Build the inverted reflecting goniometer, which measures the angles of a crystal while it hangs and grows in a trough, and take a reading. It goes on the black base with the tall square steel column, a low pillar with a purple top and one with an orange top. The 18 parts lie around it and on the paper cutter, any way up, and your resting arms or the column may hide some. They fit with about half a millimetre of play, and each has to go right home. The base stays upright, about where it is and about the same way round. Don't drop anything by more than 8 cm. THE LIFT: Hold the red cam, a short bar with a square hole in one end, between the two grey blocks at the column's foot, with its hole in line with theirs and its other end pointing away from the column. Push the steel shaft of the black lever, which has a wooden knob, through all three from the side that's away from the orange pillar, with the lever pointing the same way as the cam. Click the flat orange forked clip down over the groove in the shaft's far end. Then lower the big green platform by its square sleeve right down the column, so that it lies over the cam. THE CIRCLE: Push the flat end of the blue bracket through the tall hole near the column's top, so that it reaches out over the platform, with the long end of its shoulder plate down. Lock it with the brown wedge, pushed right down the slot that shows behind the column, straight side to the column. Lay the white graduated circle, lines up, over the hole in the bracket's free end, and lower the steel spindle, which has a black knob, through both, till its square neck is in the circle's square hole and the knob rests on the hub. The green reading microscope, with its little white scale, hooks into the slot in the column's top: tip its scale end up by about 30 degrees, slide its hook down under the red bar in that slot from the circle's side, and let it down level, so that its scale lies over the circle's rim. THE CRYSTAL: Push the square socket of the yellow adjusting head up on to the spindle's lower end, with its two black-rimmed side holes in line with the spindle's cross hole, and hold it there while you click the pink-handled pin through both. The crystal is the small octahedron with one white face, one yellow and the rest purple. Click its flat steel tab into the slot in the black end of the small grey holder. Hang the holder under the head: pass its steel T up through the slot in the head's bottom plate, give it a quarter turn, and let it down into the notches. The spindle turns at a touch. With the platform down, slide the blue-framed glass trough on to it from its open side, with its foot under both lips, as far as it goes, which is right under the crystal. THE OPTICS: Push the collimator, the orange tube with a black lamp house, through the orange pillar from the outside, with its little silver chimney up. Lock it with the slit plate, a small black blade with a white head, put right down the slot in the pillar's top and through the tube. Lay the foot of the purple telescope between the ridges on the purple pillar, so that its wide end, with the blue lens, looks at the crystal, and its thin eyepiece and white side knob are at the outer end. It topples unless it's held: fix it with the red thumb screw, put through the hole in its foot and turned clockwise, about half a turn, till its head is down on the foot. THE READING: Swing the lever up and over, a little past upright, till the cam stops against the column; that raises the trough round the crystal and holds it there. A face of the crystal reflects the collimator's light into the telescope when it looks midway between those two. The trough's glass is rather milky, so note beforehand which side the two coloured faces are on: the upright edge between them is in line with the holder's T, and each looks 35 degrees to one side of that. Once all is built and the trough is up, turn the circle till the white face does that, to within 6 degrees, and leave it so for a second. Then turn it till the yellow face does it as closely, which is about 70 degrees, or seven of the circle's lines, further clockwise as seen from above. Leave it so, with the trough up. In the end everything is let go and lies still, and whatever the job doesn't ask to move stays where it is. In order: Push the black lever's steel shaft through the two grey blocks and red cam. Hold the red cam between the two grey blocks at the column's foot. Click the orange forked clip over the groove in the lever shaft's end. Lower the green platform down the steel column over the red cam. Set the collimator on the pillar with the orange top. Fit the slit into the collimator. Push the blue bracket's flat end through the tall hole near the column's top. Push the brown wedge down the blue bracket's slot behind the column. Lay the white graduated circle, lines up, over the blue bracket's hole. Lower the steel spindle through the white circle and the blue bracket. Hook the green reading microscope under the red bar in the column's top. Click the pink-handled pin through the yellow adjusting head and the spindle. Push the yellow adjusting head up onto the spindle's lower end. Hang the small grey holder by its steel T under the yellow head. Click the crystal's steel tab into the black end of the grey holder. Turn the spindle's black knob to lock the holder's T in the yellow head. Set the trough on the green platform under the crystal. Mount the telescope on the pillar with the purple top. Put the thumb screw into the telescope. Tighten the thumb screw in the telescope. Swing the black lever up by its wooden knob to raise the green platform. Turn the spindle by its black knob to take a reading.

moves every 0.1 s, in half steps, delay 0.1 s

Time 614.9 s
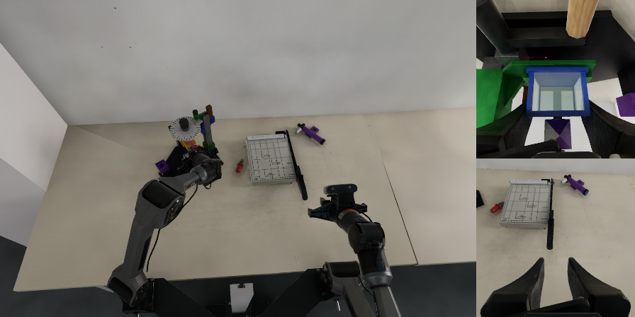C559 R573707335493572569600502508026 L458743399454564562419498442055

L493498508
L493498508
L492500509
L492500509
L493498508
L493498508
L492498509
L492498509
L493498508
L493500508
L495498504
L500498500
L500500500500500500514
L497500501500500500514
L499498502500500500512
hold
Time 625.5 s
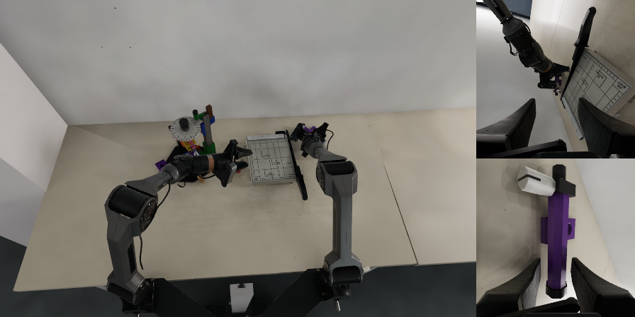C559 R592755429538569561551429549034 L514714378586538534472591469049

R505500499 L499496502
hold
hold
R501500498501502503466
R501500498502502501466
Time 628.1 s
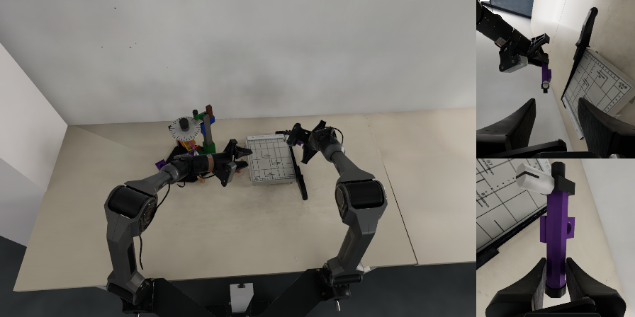C559 R571726400504586550542453577021 L514714378586538534473591469049

R426470434497472517490
R429470436499472518490
R434472439500472519490
R440474445501474517490
R447478452501478514490
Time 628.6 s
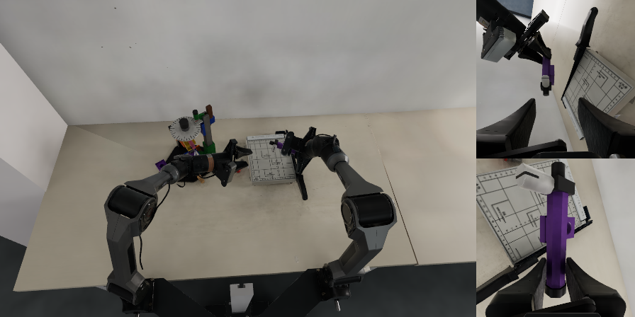C559 R559722390486587548534459585021 L514714378586538534473591469049

R454480460502482513490
R464484467501486510490
R472494473503488507490
R477502479501492505490
R482506484502494504490
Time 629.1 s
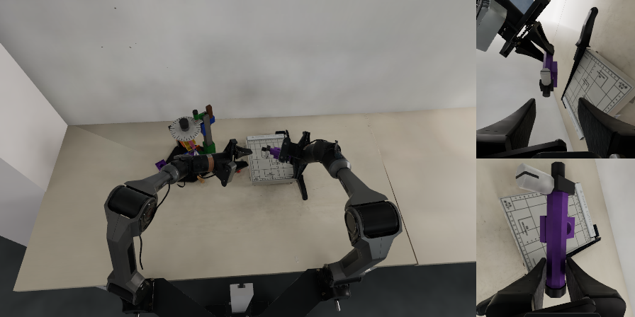C559 R552721383476586546528461588021 L514714378586538534473591469049

R486504489504496505490
R486504492505496503490
R486504492505496503490
R486502492505496503490
R490498494505496503490
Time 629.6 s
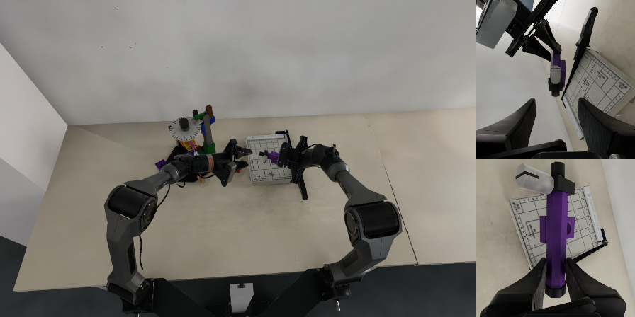C559 R550724381473585545526462589021 L514714378586538534473591469049

R493494496
R494492499
R494490499
R495490497
R497492498
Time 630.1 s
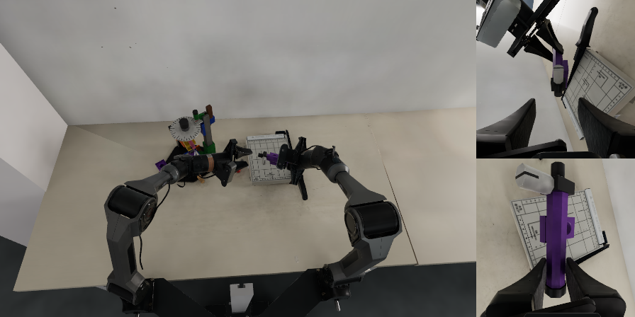C559 R550724381472585545525461589022 L514714378586538534473591469049

R497492498
R497490498
R497492498
R495492497
R495492497
R497490498
R497490498
R495488497
R493486496
R493484496505502503490
R493484496
R495486497
R495488497
R495492497
R497494498502500501490
R497496498
R498496499
R498496499
R496496500
R496496500
R496496500
R497496498
R497496498
R496496500
R494496499
R494496499
R496496500
R497496498
R497496498
R496496500
R496496500 L524510510
R496496500 L545516518497502501500
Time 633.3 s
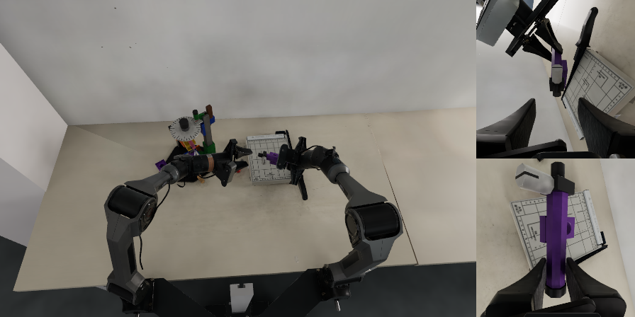C559 R550724381472584546525460588022 L514713379586537535473591469049

R496496500 L540520515
R497496498 L541530513495500504500
R497496498 L539534512497500505500
L539534512497500505500
L533532511495500504500
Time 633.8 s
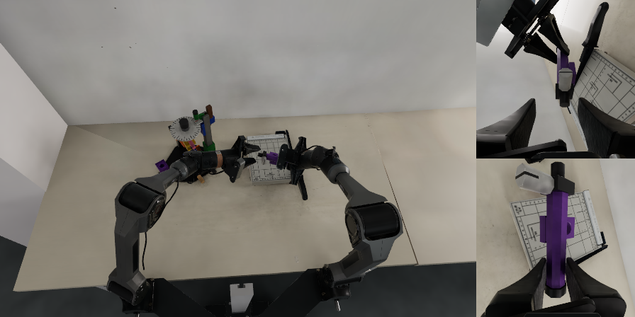C559 R550724381471584546525460588022 L523715382587537534473591470049

L527530509495498504500
L524526507
L520526505
L520526505
L520524505
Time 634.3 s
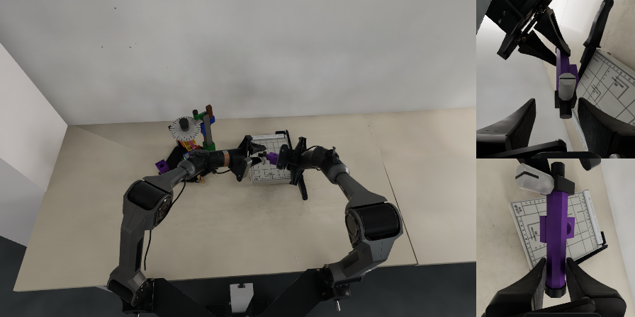C559 R549724381471584546525460588022 L527717384587537534473591469049

L520524505
L515522502
L509522501
L504520500
L504518500
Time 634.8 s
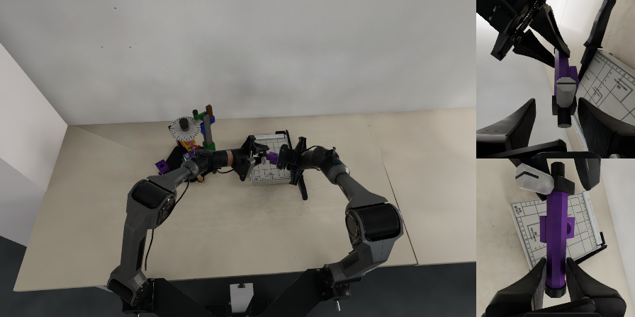C559 R549723381471584546525460588022 L529718385586537534473591469049

L504518500
L504518500
L504518500
L503518499
L503518499
L504518498
L503518499
L503518499
L504518498
L504518498
L505522499
L505526499497500505500
L505530499497500505500
L507530497496500507500
L507526497497500505500
L507522497
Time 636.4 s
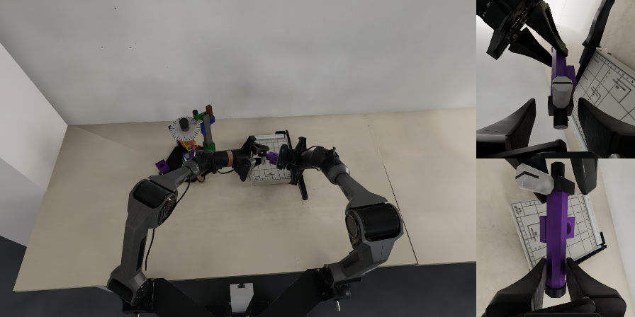C559 R549723381471584546525460588022 L529720385586538533473591468049

L504516498
L501512498
L501508498499500502500
L501506498
L501506498
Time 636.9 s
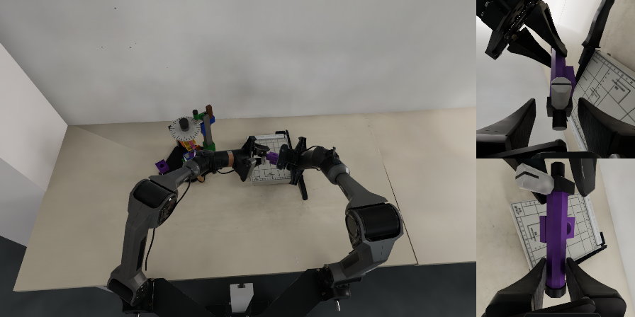C559 R549723381471584546525460588022 L529720385586538533472590467049

L501506498
L501506498
L501506498
L501506498
L501506498
L501506498
L501506498
L501504498
L500506500
L500506500
L501504498
L501504498
L500504500
L500504500502500501460
L500504500502500501460
L501504498502500501466
L501504498500500500475
L501504498500500500475
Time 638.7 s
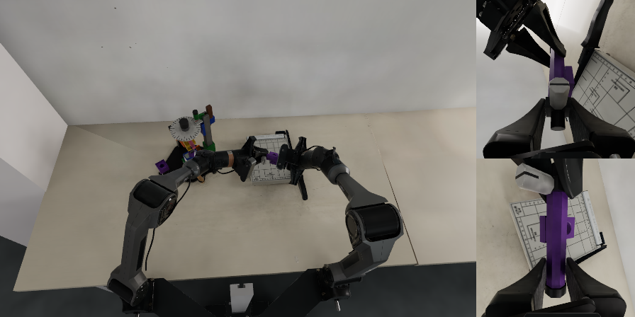C559 R549723381471584547525460588022 L529720385586539533472590468026

L501504498500500500475
hold
hold
hold
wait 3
R500502500497500501524
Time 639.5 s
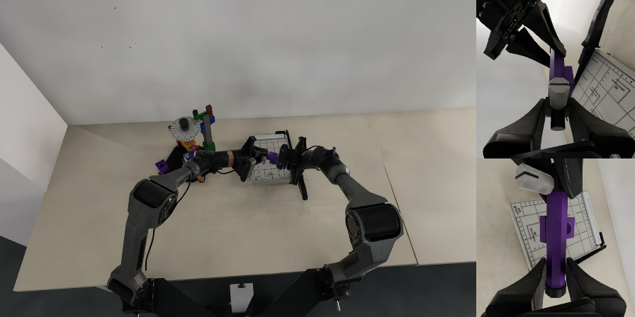C559 R549723381471584547525459588022 L529720385586538533472591468026

R500502500497500501524
R500502500497500501518
hold
L501496503
L501496503
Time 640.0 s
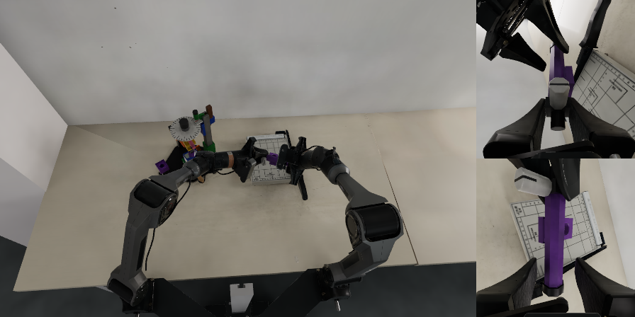C559 R549723381471584546525460588044 L529721385586539533472590468026

L501496503
R505488491508502498500 L501496503
R510474483515504498500 L501494503
R514472478529508494500 L501494503
R514478478540510492500 L501494503
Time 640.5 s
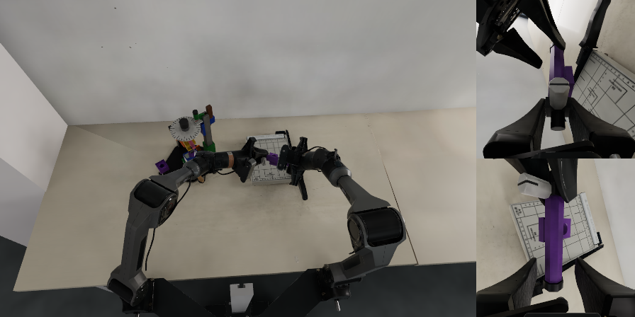C559 R550721379471582550526456586044 L529721385586539533472590467026

R510488483540510492500 L501494503
R510490487535510493500 L502494501
R507490492526506495500 L499496502
R503490495521504496500
R502492497516502496500
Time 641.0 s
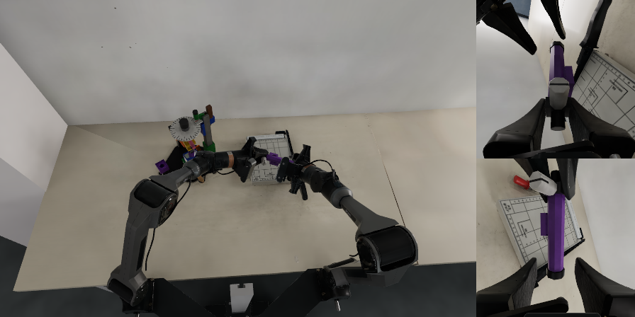C559 R551719376479570568529438573044 L529721385586539533472590467026

R502494497513502498500
R502496497511500497500
R500496496509500496500
R500496496508500498500
R500494496508502498500
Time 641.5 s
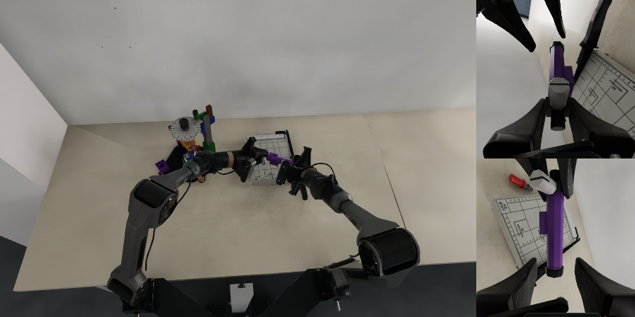C559 R552719375479567572529434570044 L529721385586539533472590467026

R500494496507498500500
R499496497505498499500
R499496497
R499496497
R499496497
R499496497
R499496497
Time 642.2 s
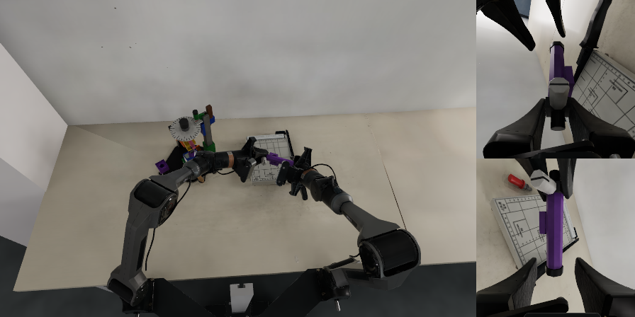C559 R552718375479566573529433569044 L529721385586539533472590467026

hold
hold
hold
R497520477488500497500
R495540455476498493500
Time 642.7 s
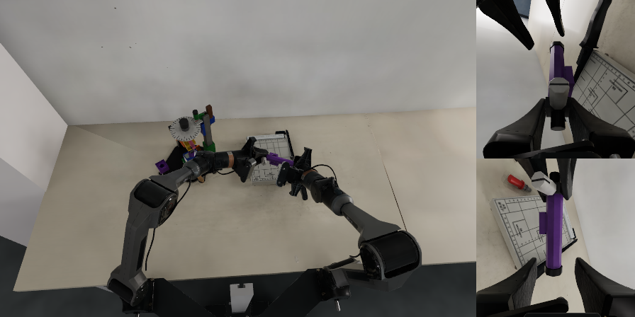C559 R551718374479565573528433568044 L529721385586539533472590467026

R496542456476500493500
R513546452475506487500
R530548450475510480500
R552548452477518472500
R569546460483524466500
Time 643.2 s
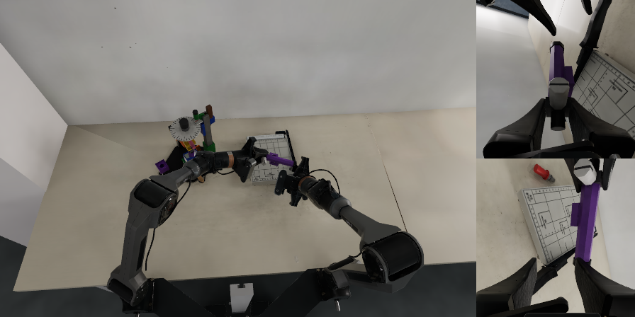C559 R553727364487578562524442578044 L529721385586539533472590467026

R582538473492528463500
R588530486501530461500
R589520500509530461500
R586514508517528461500
R572500520525522466500
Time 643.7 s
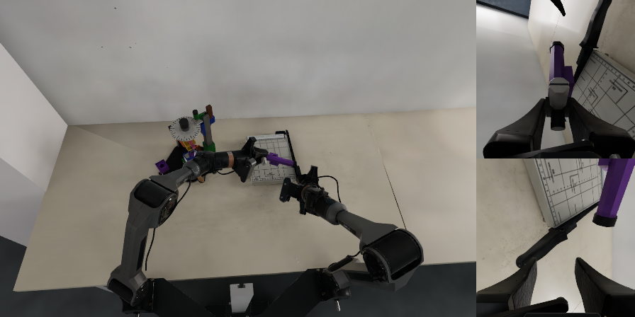C559 R568731361516576563523435572044 L529721385586539533472590467026

R560488529535518470500
R533476539541510478500
R511464540537508485500
R503472530525506490500
R507484516512506491500
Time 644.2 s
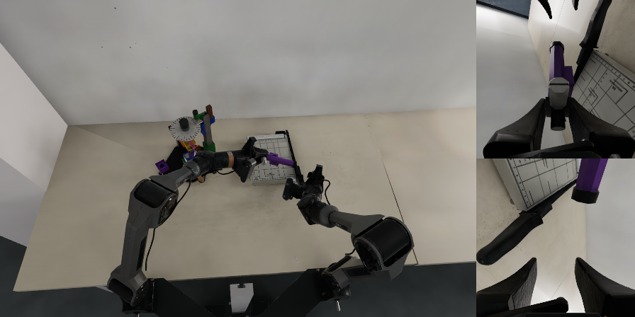C559 R572727366528558576518419555044 L529721385586539533472590467026

R510492511506506494500
R509494508503504495500
R509494508503504495500
R509494508503504495500
R509494508503504495500
R509494508503504495500
R509494508503504495500
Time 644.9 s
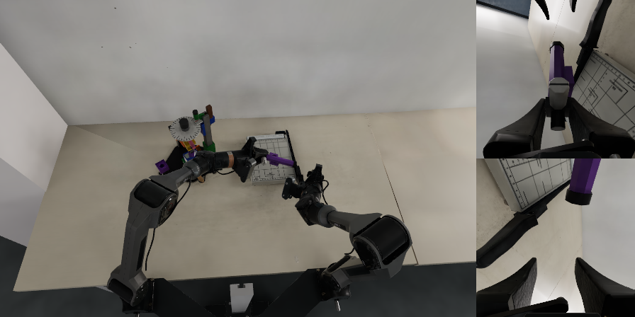C559 R573727367529557577519418554044 L529721385586539533472590467026

R508494507503504495500
R506496506
R502498504
hold
hold
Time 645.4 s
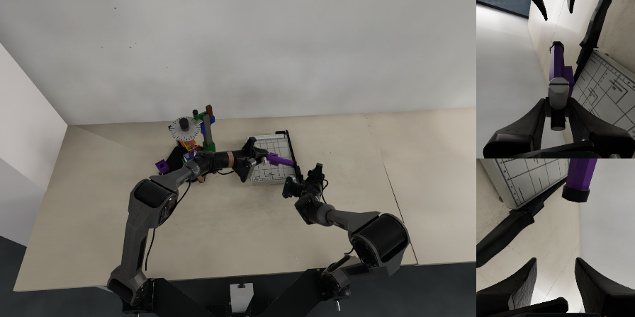C559 R573726367532556577518417553044 L529721385586539533472590467026

R514504488502510508500
R527510474504520516500
R519500484512520519500
R512496488511514513500
R508492495508508507500
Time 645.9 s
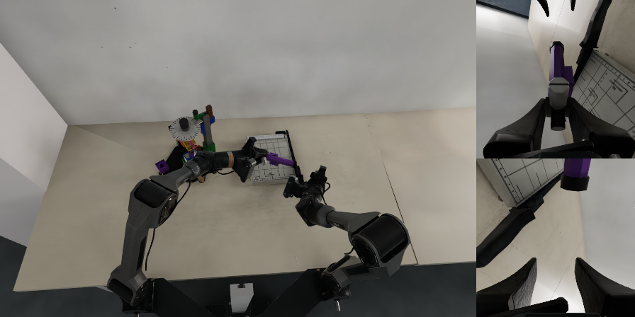C559 R575727366534556576527417549044 L529721385586539533472590467026

R504496493
R504498493
R504498493
R504498493
R503498495
R503498495
R503498495
R503498495
R503498495
R503498495
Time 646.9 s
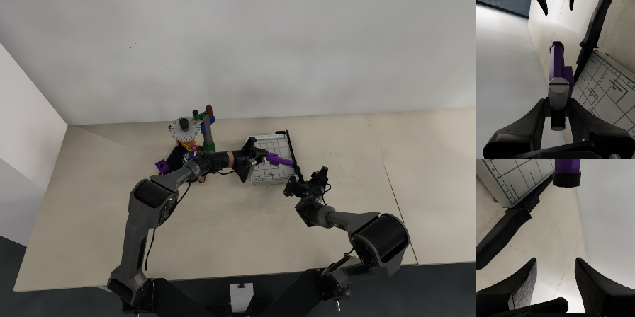C559 R576727365534555576530417546044 L529721385586539533472590467026

R502498497
hold
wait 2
R492506483487498506500
R484512469473498514500
R461522460463490522500
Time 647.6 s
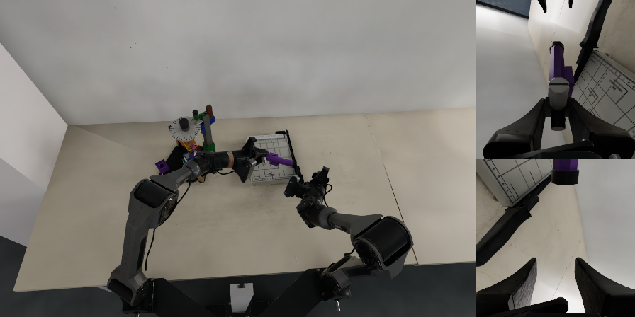C559 R576727363533558574531419550044 L529721385586539533472590467026

R441528462461486530500
R422526467468476534500
R413524470473472537500
R406520473478468536500
R402518476483466536500
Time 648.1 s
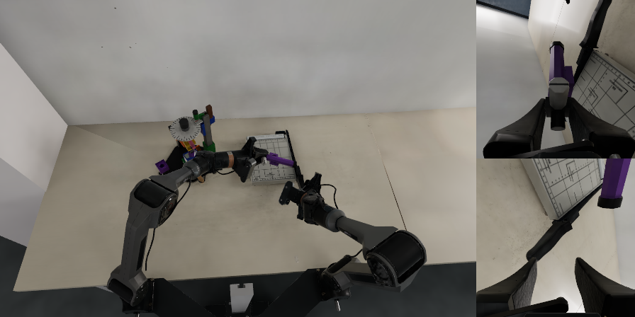C559 R563733355510579561536440572044 L529721385586539533472590467026

R426508488491476527500
R422502490494476529500
R416500489496472533500
R428498491498476527500
R424488494504476528500
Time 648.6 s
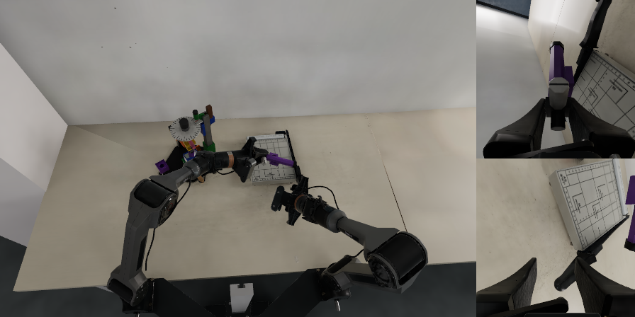C559 R551735352488582555532450581044 L529721385586539533472590467026

R420482496508476533500
R412470503517474538500
R408458509522474541500
R418448523530478539500
R431444533536484536500
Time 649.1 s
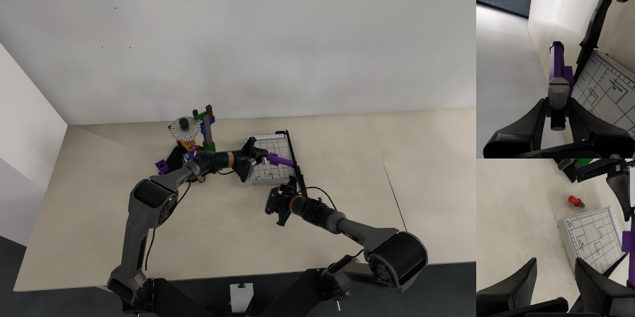C559 R535731352460571558529450581044 L529721385586539533472590467026

R458450549543496526500
R480456560547506519500
R511466567547516507500
R533474569546524498500
R552482564542530488500
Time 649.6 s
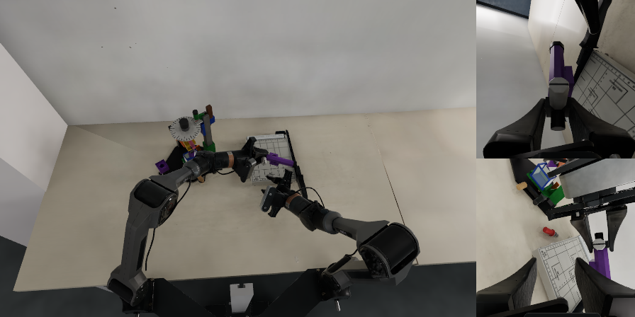C559 R531724362455548575536432564044 L529721385586539533472590467026

R565486558539532482500
R549490542527524486500
R550492533523522486500
R549494527521522485500
R552496527520522482500
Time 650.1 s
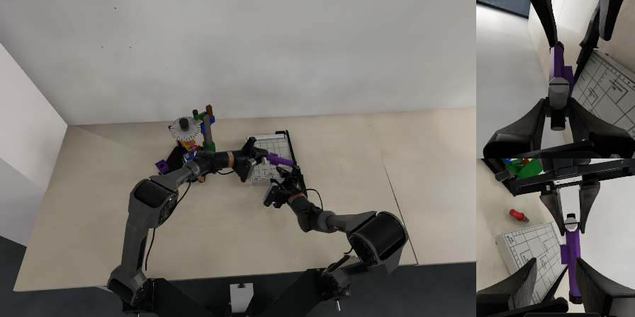C559 R539722369469538587536420547044 L529721385586539533472590467026

R541494520514518488500
R536494517512516488500
R534496514512514488500
R534498514510514487500
R532498513509514489500
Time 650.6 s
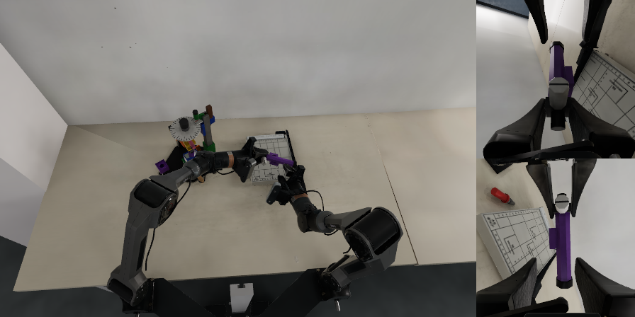C559 R546722371480534592533414538044 L529721385586539533472590467026

R530496511509512489500
R529496510509512489500
R529496510509512489500
R527498509508512491500
R521498508506510494500
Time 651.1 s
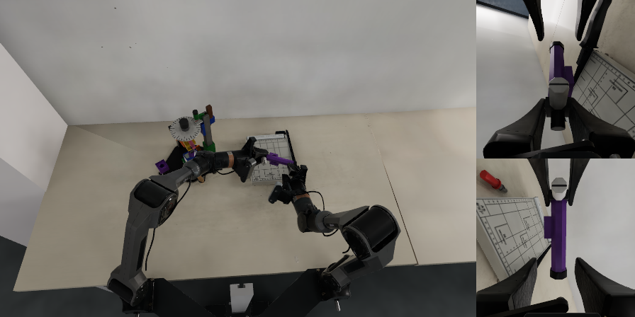C559 R550722372487531594529410534044 L529721385586539533472590467026

R515498507505506496500
R511498505505506496500
R511498505504504498500
R511498505504504498500
R510498506505506499500
R509496505505504499500
R510496506505504499500
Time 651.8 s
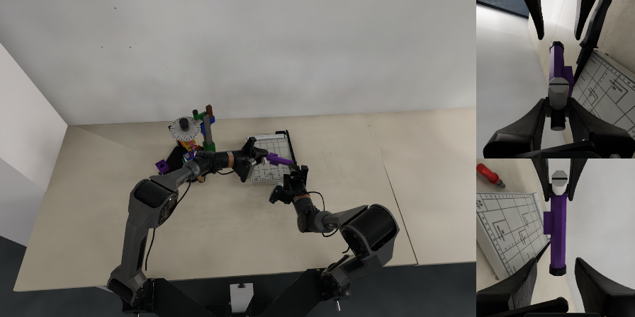C559 R551722372489531594529410533044 L529721385586539533472590467026

R510496506504506498500
R509496505504504498500
R509496505505504499500
R510496506505504499500
R510496506505506499500
R509496505503504499500
R509496505503504499500
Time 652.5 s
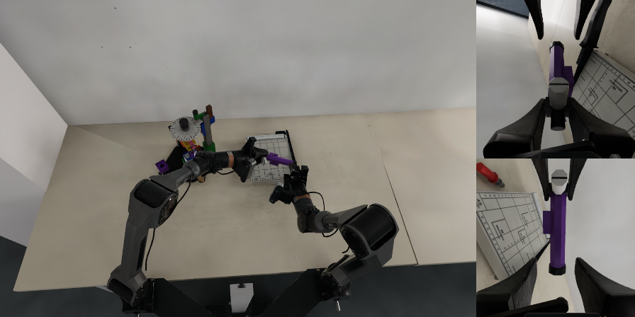C559 R551722372489531595528410533044 L529721385586539533472590467026

R510496506503506499500
R508496507504504498500
R509496505505504499500
R509496505505504499500
R510496506504506500500
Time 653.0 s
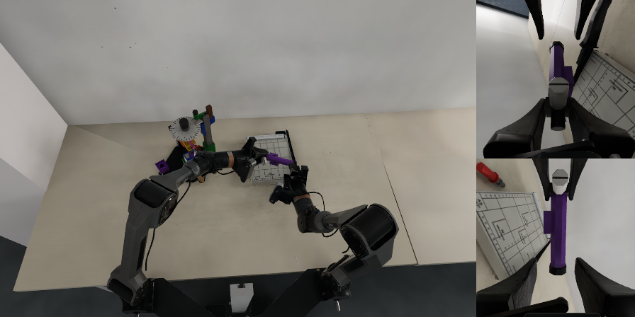C559 R551722372489531594528410533044 L529721385586539533472590467026

R510496506503506499500
R509496508503504499500
R508496507503504499500
R508496507503504499500
R506494506505504499500
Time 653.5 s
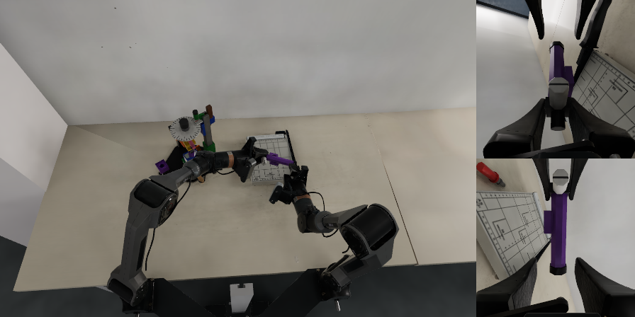C559 R551722372489531594528410533044 L529721385586539533472590467026

R508494507505504499500
R508494507505504499500
R509494508505506499500
R508494507505504499500
R509494508505504499500
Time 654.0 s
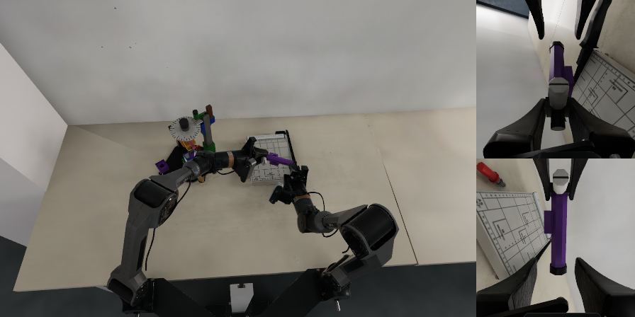C559 R551722372489531594528410533044 L529721385586539533472590467026

R509494508504506500500
R508494507504504500500
R508494507505504499500
R509494508505506499500
R508494507505504499500
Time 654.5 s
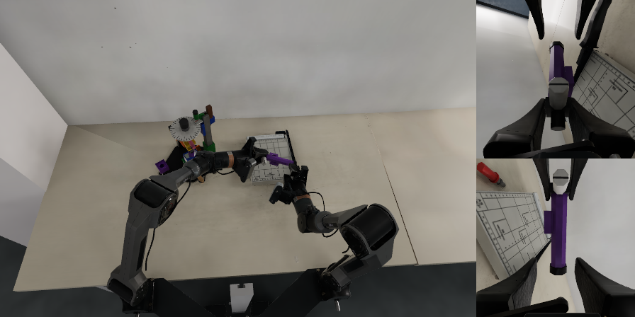C559 R551722372489531594528410533044 L529721385586539533472590467026

R509494508505506499500
R509494508504506500500
R509494508505504499500
R509496524505506499500
R510498537505508499500
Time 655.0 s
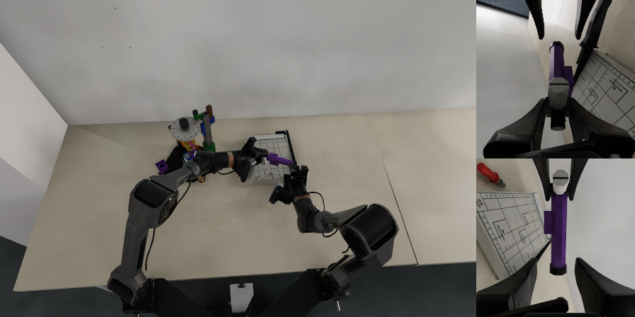C559 R551723372489531594528410533044 L529721385586539533472590467026

R508498545507508500500
R506494536506506501500
R505494531506504501500
R505494531506504501500
R503496530506504501500
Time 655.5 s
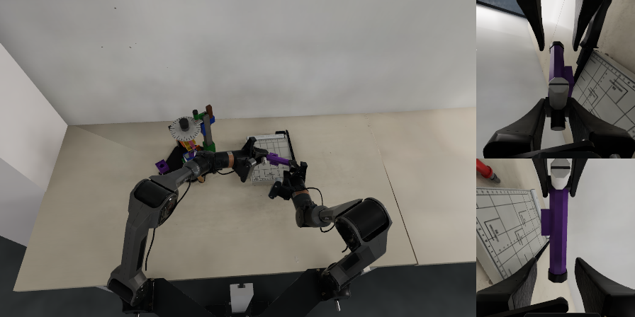C559 R551724377490531594528410533044 L529721385586539533472590467026

R503496530506504501500
R503496530504504500500
R505496531507504500500
R505496526504504500500
R506496518504504500500
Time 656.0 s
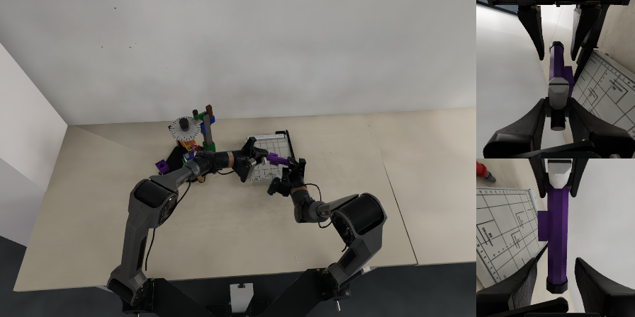C559 R550725380491531594528410533044 L529721385586539533472590467026

R505492515506504501500
R506494513506504501500
R506492513506504501500
R506490513507504500500
R506490513507504500500
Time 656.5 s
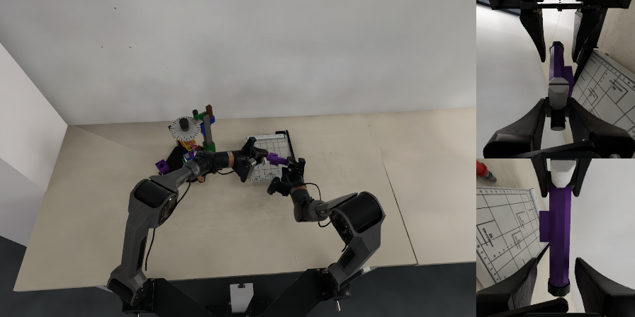C559 R550725381490532594529410533044 L529721385586539533472590467026

R506490513507504500500
R506490513507504500500
R506488513507504500500
R506488513507504500500
R507490511504504500500
R506492509
R506492509
R506494509
R506494509
R506494509
R506494509
R506494509
R506494506
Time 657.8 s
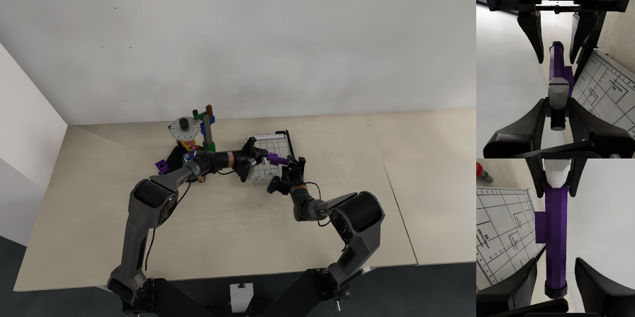C559 R550724382491530595529410531044 L529721385586539533472590467026

R505498503
R503498502
R503498502
R503498502
R503498502
R503498502
R503498502
R503498502
R503498502
R503498502
R502498501
R500500500503500499500
R498500499500498500500
R497500498
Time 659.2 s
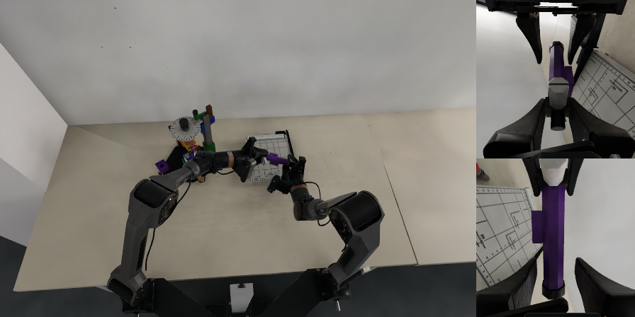C559 R551724382492529595529409530044 L529721385586539533472590467026

R498502496
R495502497
R497502498
R498500499
R500500500500500500500
R500500500
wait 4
R497502498
R495502497499498502500
R493502496
R491504495497496501500
R491504495
R494504494
R498502496
R499500497499500502500
